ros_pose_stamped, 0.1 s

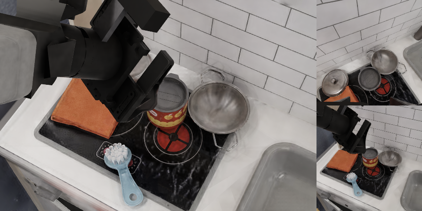R 392 27 123, 64 -35 -68, -47 -88 1, 74. Camera 95 -175 676, 45 25 -86, 48 -88 0
pose: {position: {x: 0.3921, y: 0.0266, z: 0.1232}, orientation: {x: 0.890, y: -0.219, z: 0.386, w: 0.100}}
gripper: {position: 0.0737}

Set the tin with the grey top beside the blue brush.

pose: {position: {x: 0.3926, y: 0.0237, z: 0.0973}, orientation: {x: 0.887, y: -0.233, z: 0.383, w: 0.110}}
